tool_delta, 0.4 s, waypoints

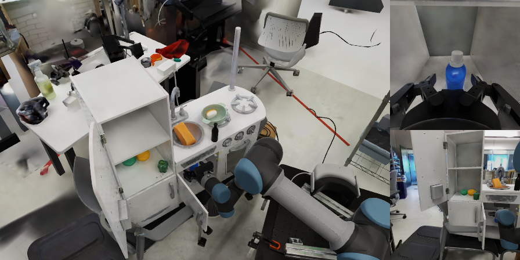R -10 1250 896, -45 39 80, 87 0 49, 85. Camera 1312, 0 74 68, 100 0 0

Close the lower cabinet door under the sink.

R502500491500500500500
